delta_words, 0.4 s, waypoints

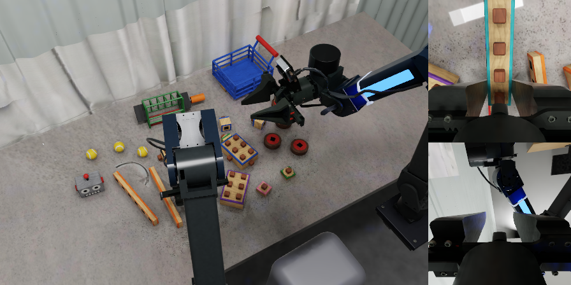R 76 704 605, -92 2 -39, 39 -11 -92, 45. L -53 992 528, -1 100 0, -97 -1 -24, 31. Camera 1037, 0 81 59, 100 1 0

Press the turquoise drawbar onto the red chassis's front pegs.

R right 0 close 1 L right 1 down 3 away 1 tipaway 0 close 31
